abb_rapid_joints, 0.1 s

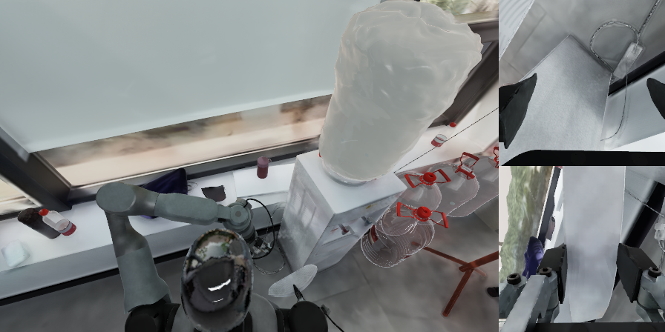R joints -156 60 48 128 93 7 -45, 159 -252 451, 91 35 -23, -9 -37 -92, 36. L joints 117 68 -106 -119 -10 -23 57, 279 -86 570, 1 -28 -96, 48 84 -25, 92. Camera -65 -62 1529, 64 3 -77, 4 -100 0
T_ROB_R: MoveAbsJ [-156.0,59.8,48.0,127.5,92.7,6.7,-44.8], vmax, fine, tool0;
T_ROB_R: g_MoveTo 36.1;
T_ROB_L: MoveAbsJ [116.8,67.7,-105.8,-119.0,-9.5,-23.3,56.6], vmax, fine, tool0;
T_ROB_L: g_MoveTo 92.0;

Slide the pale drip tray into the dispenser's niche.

T_ROB_R: MoveAbsJ [-156.5,63.0,48.5,125.4,97.0,7.3,-47.7], vmax, fine, tool0;
T_ROB_R: g_MoveTo 0.0;
